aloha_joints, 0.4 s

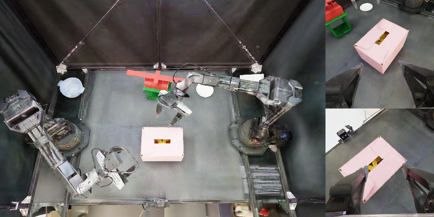R joints -19 2 9 51 66 -85, 1 -13 236, -57 51 -64, 67 74 0, 61. L joints -51 1 19 -123 -83 75, -146 121 228, 56 -63 -53, -76 -64 -4, 66. Camera -308 4 1033, 42 -2 -91, -2 -100 1
[-0.897, 0.010, 0.333, -2.141, -1.450, 1.307, 0.90, -0.336, 0.028, 0.162, 0.894, 1.156, -1.484, 0.84]

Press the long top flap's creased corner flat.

[-0.941, -0.012, 0.277, -2.150, -1.502, 1.330, 1.00, -0.359, -0.054, 0.189, 0.878, 1.202, -1.447, 1.00]
